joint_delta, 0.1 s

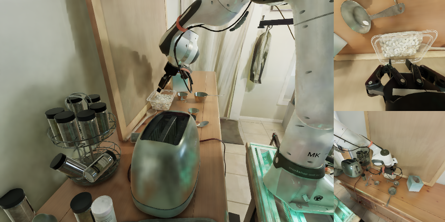R joints -27 19 -8 -115 41 153 -66, 587 -369 102, 48 -1 -88, 1 100 0, 55. Camera 271 510 419, 27 -85 -44, -95 -30 -2

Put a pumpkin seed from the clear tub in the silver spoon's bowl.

R566503454466463579671462
